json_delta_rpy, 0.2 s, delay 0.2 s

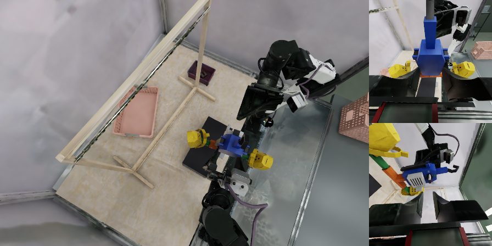R 138 -38 495, -11 99 -9, 13 10 99, 28. L 127 81 457, 11 -99 0, -99 -11 -4, 62. Camera 206 209 1007, 14 -27 -95, -89 -46 0

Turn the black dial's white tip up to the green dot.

{"right": {"position": {"x": 0.5, "y": 0.5, "z": -0.4}, "rotation": {"roll": -0.1, "pitch": 0.0, "yaw": -0.5}, "grip": 0.31}, "left": {"position": {"x": -0.1, "y": 0.2, "z": 0.4}, "grip": 0.24}}
